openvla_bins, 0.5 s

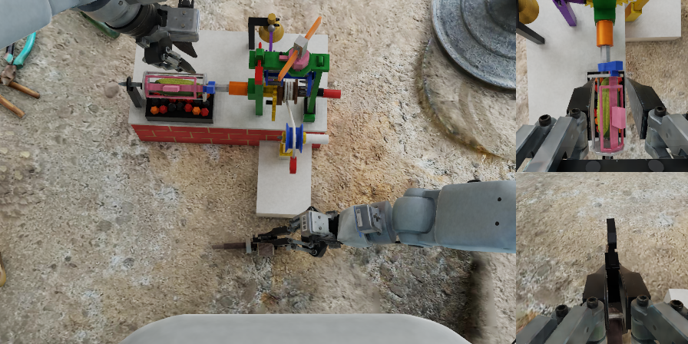R 14 128 1113, -89 17 43, -5 -96 27, 10. L -109 -180 957, 40 24 89, -4 97 -24, 27. Camera 1201, 0 -26 -97

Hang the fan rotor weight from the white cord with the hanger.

128 124 112 128 128 128 0 128 128 128 128 128 128 70
